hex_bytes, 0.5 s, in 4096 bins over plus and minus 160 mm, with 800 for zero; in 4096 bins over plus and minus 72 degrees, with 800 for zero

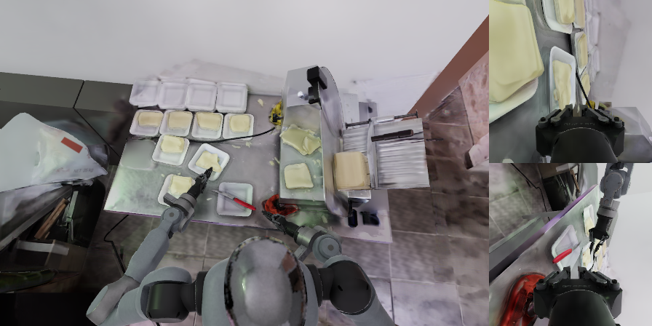R 74 1184 283, -68 50 54, -39 -87 31, 15. L -157 1249 498, 42 33 85, 15 -94 30, 14. Camera 1306, 0 92 39, 100 1 0

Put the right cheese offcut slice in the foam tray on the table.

800800800800800800D6F50BC798B982C710868D93
